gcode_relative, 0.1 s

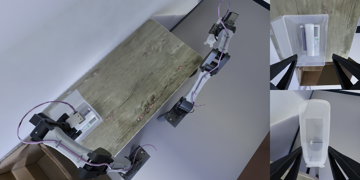R 175 -850 126, 17 -60 -78, -97 -26 -1, 61. L 383 293 198, -1 -14 -99, -100 3 0, 89. Camera 137 68 990, 18 -19 -96, -72 -69 0

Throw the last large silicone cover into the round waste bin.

T1 G91 G1 X0.0 Y0.0 Z0.0 A0.1 B-0.2 C0.1 S57.1
T2 G91 G1 X0.0 Y0.0 Z0.0 A0.0 B0.0 C0.0 S89.6
